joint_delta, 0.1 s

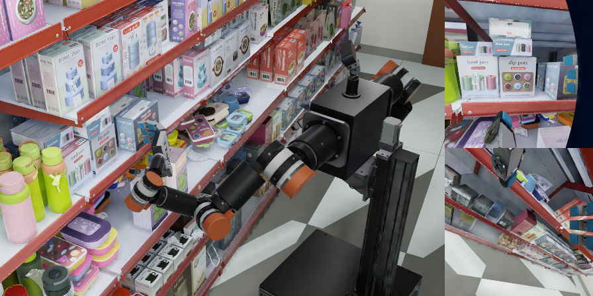R joints 115 -87 20 36 -64 -105 -14, 566 -492 -278, 69 14 -71, -15 99 5, 141, tips -102 -34 150, -164 -200 127, -135 -219 125, -105 -237 123. L joints -116 -42 -142 73 -107 -114 -45, 583 658 77, 85 50 -18, 52 -72 46, 142, tips -104 34 147, -156 203 128, -126 220 127, -92 229 130. Torso joints 492. Base. Head 30 30. Camera -810 1922 1256, 52 -67 -52, -79 -62 0

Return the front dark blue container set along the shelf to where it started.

R500500500500500500500501i500500500 L477535508462503492497499t500500500i500500500m500500500r500500500 E500500
